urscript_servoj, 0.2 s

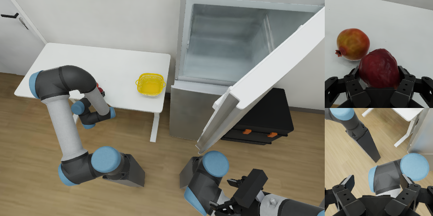R joints -120 -169 109 -58 -90 18, -125 -197 541, 23 40 -89, 69 -71 -14, 85. L joints -159 -30 122 -232 -111 7, 542 505 43, 80 -8 -60, 0 -99 14, 66. Camera -140 -18 1116, 47 2 -88, 4 -100 -1
servoj([-2.0986, -2.9514, 1.9047, -1.0068, -1.5701, 0.3081]) # right
rq_move(0) # right
servoj([-2.7791, -0.5257, 2.1248, -4.0426, -1.9398, 0.1174]) # left
rq_move(58) # left

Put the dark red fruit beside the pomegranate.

servoj([-2.7780, -0.5150, 2.1131, -4.0454, -1.9406, 0.1181]) # left
rq_move(177) # left
